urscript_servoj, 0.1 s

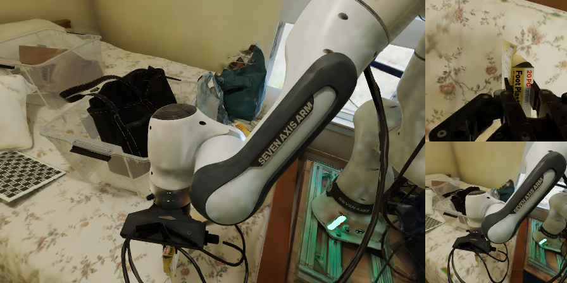R joints 33 14 7 -133 19 149 95, 401 366 170, -5 19 -98, 94 34 2, 22. Camera 254 536 689, 28 -71 -65, -90 -43 8
servoj([0.5750, 0.2443, 0.1251, -2.3206, 0.3267, 2.5992, 1.6553])
rq_move(192)

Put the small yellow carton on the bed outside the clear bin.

servoj([0.5643, 0.3364, 0.1496, -2.3315, 0.3803, 2.7196, 1.5902])
